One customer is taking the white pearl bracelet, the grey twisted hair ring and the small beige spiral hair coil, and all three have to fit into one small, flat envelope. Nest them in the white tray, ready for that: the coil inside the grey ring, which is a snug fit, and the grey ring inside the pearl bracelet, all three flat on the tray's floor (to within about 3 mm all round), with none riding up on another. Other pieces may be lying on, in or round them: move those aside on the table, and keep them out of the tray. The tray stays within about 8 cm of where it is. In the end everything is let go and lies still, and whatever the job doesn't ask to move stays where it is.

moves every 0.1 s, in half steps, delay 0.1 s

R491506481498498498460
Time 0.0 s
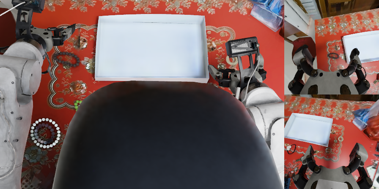C572 R558717348484556581598500519121e580712226 L438710373510556583599501488120e421704248

R481514462496496499460
R464526432487488494466
R453534410476480489485
R445536395472474486494
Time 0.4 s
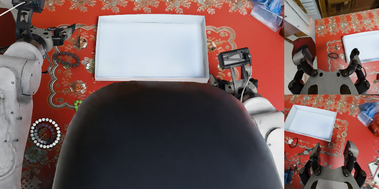C572 R552722335481565573596498527076e582710220 L438710373510556583599501488120e421704248

R442536391472472486500
R442538387472472486500
R444538387471472484500e536484485
R442538387470472484500e538484499
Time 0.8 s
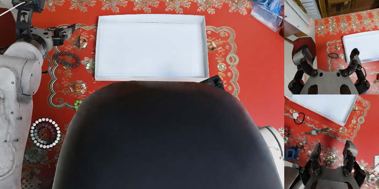C572 R540730312476581553589496546075e588707216 L438710373510556583599501488120e421704248

R442538389470470484500
R448542402474472487500
R460550413478472485500e603448605
R474558441480478489500e560466581
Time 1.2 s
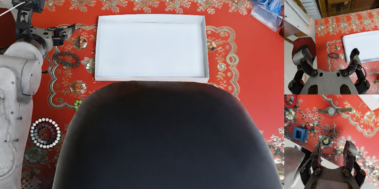C572 R529739291475592530579501562075e601702223 L438710373510556583599501488120e421704248

R492562471488482488500
R496550488493492495500
R497536494
R500520498e510492515
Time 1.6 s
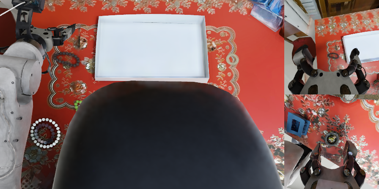C572 R528749287478595524573500568075e606699231 L438710373510556583599501488120e421704248

R501508496e511492519
hold
hold
hold
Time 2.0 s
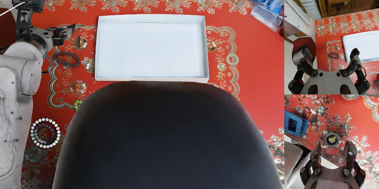C572 R528750287478595523573500568075e607698232 L438710373510556583599501488120e421704248

hold
R498512498
R498524498
R501534496498500498500
R499534496e504496512
R500528498e506494515
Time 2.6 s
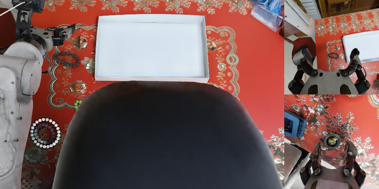C572 R527755286478595523573501568075e607698232 L438710373510556583599501488120e421704248

R504522499
R502512500500500498495
R502506498500500498495
R502502500500500498492
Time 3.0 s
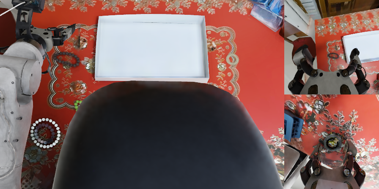C572 R527758286478595523573500568071e608698233 L438710373510556583599501488120e421704248

R502502502500500500492
R500500502500502500492
R502502500500502500492
R500502500500500500492
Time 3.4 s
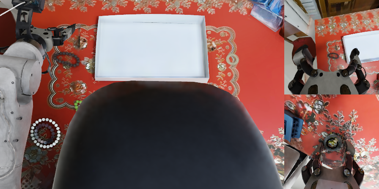C572 R527758286478595523573501568062e608698233 L438710373510556583599501488120e421704248

R502500500500500498492
R502500502500500498492
R500500502500500500495
R500502500500500500495
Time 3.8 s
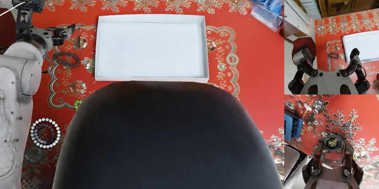C572 R527758286479595522574500568057e608698233 L438710373510556583599501488120e421704248

R500502500500500500506
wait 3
R500484500
R500466500
R497434510
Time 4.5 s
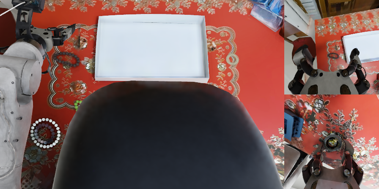C572 R528756286479595522573501568057e608698235 L438710373510556583599501488120e421704248

R496416515e509488547
R482422557e504476602
R475436592
R475462623
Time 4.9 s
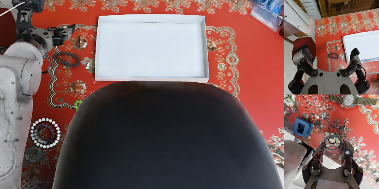C572 R525743292478595520574503568057e608695247 L438710373510556583599501488120e421704248

R469484627
R465496624e449488586
R465496622e449480584
R467496626
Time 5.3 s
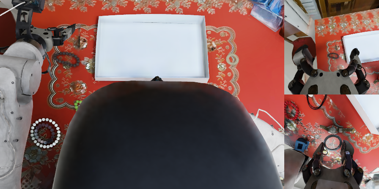C572 R518740316478595522573501568057e599692267 L438710373510556583599501488120e421704248

R467496624
R465496622
R465494622e436456574
R466496616e437448569
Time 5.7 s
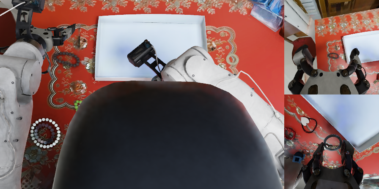C572 R511740341478595522573501568057e586688280 L438710373510556583599501488120e421704248

R474498615
R476516590
R481534569
R489546540
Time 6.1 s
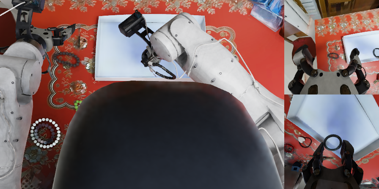C572 R505743363478595523573501568057e572681291 L438710373510556583599501488120e421704248

R497548521
R499538508
R500530500
R500514500
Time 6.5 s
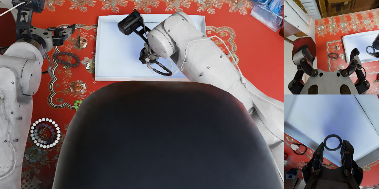C572 R504750366478595523574501568057e566681292 L438710373510556583599501488120e421704248

R502506498
hold
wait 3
R500508500
R498518500
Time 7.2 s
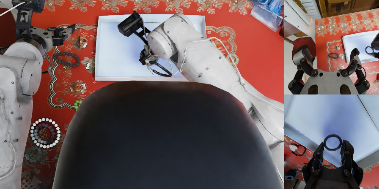C572 R504752366479595523574500568057e566681291 L438710373510556583599501488120e421704248

R500524498
R500524498
R500518500
R500514498
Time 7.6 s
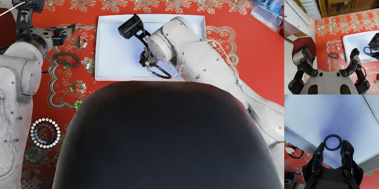C572 R504756366479595523574500568057e565682291 L438710373510556583599501488120e421704248

R498506498
hold
hold
hold
R500500500500500500514
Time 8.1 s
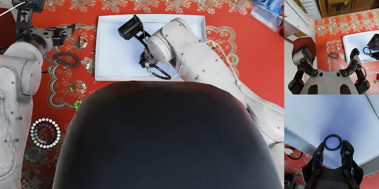C572 R504757366479595523574500568057e564682291 L438710373510556583599501488120e421704248

R500498500500500500512
R500498500500500500508
hold
hold
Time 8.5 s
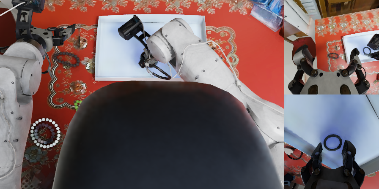C572 R504757365479595523574500568068e565682291 L438710373510556583599501488120e421704248

hold
R500480500
R500460500
R513428504502502502495
R527408504500506502495
R568428507502510502492
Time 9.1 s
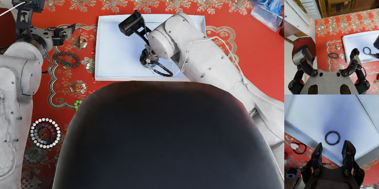C572 R507745365480595522575501566064e571681291 L438710373510556583599501488120e421704248

R598456505502512502492
R623488501500516500492
R621496501500514500493
R623502499500514500500e581488471
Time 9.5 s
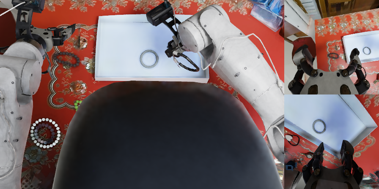C572 R526739366481595525580500560055e585679288 L438710373510556583599501488120e421704248

R623500499500514500500e576482469
R625500501500514498500
R621500501500514500500
R609510501500514500500
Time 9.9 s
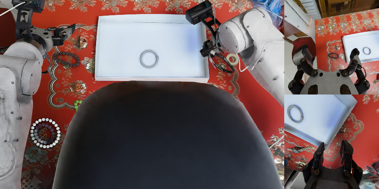C572 R554739366484595527586500550053e600677281 L438710373510556583599501488120e421704248

R599520500500514500500
R566540499500510500500
R544552500500508500500
R518546498
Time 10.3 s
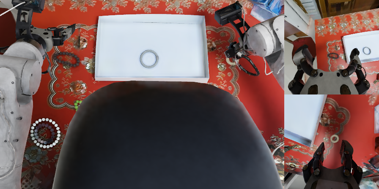C572 R569746366486595529590500544053e606677277 L438710373510556583599501488120e421704248

R508536497
R498518498
R500508498
hold
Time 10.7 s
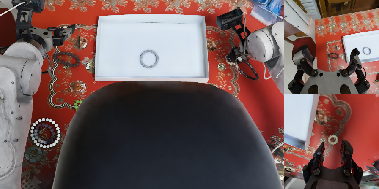C572 R570750366487595528590500543053e605678276 L438710373510556583599501488120e421704248

hold
R500514502
R502526502
R504532497
R502532498
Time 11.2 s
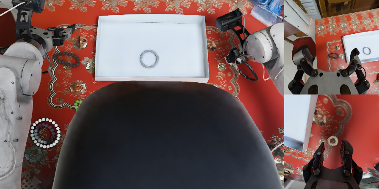C572 R570753366486595529590500543053e604679276 L438710373510556583599501488120e421704248

R500526500
R500520498
R500510500498500500495
R500504500498500500495
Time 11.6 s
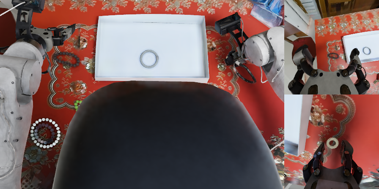C572 R570758366486595528590500543051e603680277 L438710373510556583599501488120e421704248

R500500500500500500492
R500500500500500502492
R500500500500500502492
R502500500500500500492
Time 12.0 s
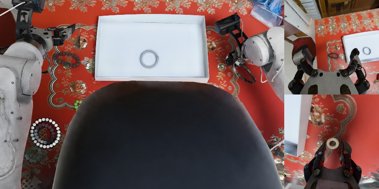C572 R570758366486595528590500544042e603681277 L438710373510556583599501488120e421704248

R502500500500500500492
R502500500500500500492
R502500500500500500495
R502500500500500500495
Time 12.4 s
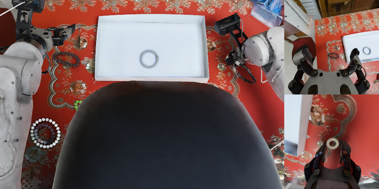C572 R570758366486595528590501544039e603681277 L438710373510556583599501488120e421704248

R502500500500500500506
hold
hold
hold
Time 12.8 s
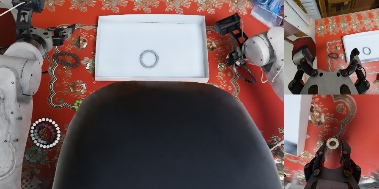C572 R570758366486595528590500544039e603680277 L438710373510556583599501488120e421704248

R500480500
R500462500
R488428504
R478408503
R432420505
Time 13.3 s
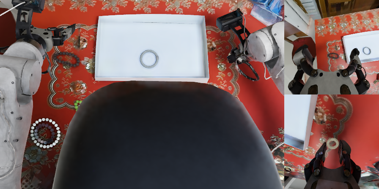C572 R570749365486595527590501543039e604678277 L438710373510556583599501488120e421704248

R395446502
R364474497
R362490497
R362496495
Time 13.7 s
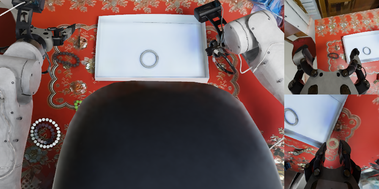C572 R549740366486595528590500543039e598678282 L438710373510556583599501488120e421704248

R364498495
R370498496
R374498495
R393508497e425490529
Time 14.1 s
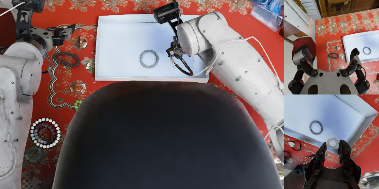C572 R522740365486595528590501543039e583680289 L438710373510556583599501488120e421704248

R407518497e432490522
R441534498
R461544497
R488544498
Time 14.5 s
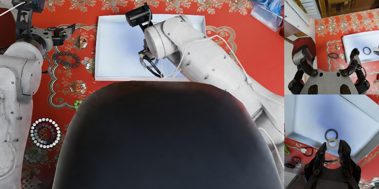C572 R506745364485595528590501544039e571679292 L438710373510556583599501488120e421704248

R494532497
R498516498
R498504498
hold
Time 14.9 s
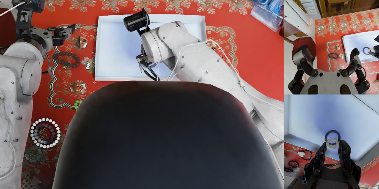C572 R505750364486595528590501544039e568681291 L438710373510556583599501488120e421704248

hold
R497508505
R495518509
R495522509
R495524507
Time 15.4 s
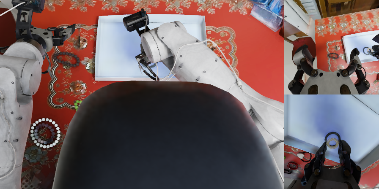C572 R504752365486595528590501544039e566681291 L438710373510556583599501488120e421704248

R496520503
R500516498
R500508498
hold
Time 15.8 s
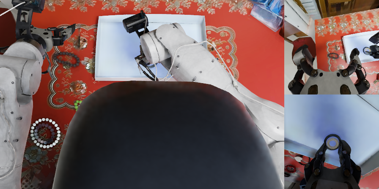C572 R504756366486595528590501544039e564682291 L438710373510556583599501488120e421704248

hold
hold
R500500500500502500514
R500500500500502500506
hold
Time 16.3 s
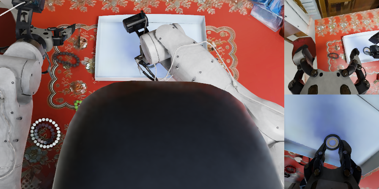C572 R504756366486595528590500543045e564682291 L438710373510556583599501488120e421704248

hold
hold
hold
R498478500 L498508482498502500487
R498458500 L495514466498502500487
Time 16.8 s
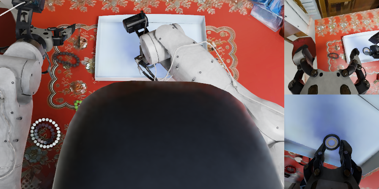C572 R504755366486595528590500543046e565681291 L438710372510556583599501487118e420704247

R514422498 L487530437489508506492
R529402492 L486538415481516509500
R566418483 L480542402475520512500
R597444470 L479546394473522512500
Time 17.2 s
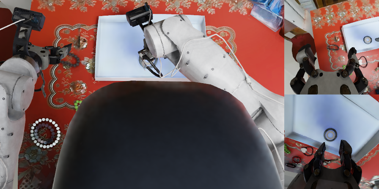C572 R508741363486595527590501543046e573679292 L437716358515564575598503478108e415704238

R620472461 L479546392473522512500
R617480455 L479548390471522512500
R617484453e612474450 L479548390472522514500e435462442
R619484455e607464445 L479546392474522514500e430452445
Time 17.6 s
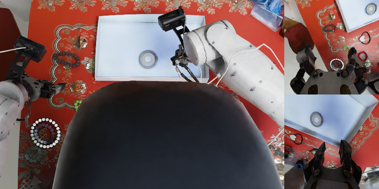C572 R531735355486595528590501543046e596677284 L434726336520579558592505461108e406700227

R614482462 L479550390472524514500
R602484464 L479552390471524512500
R582488468 L484558411475520512500e445446469
R571490474 L486564429477518511500e444446490
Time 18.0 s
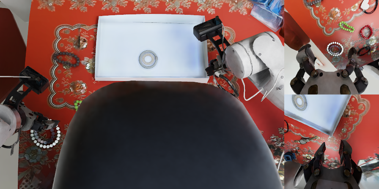C572 R553732347486595528590501543046e613671273 L430736315521590538584503445108e396692217

R548492481 L489566451481514509500
R533494487 L496562472486510504500
R513496494e513480492 L498546488492506503500
R506498497e508480501 L500532498e484486512
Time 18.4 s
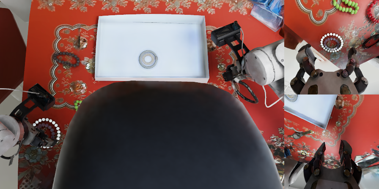C572 R562731344486595528590501543046e620668266 L428749306519595525578501437108e389686217

R502496500 L502516500e483484510
L498506498
hold
hold
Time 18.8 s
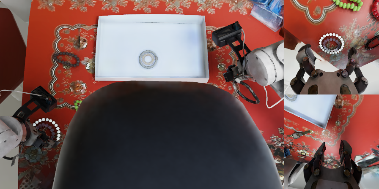C572 R562730344486595528590501543046e620666266 L429751306519595525578501437108e388685218

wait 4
L500512498
L502524498
L504532497
L504532497
L502524500e499498504
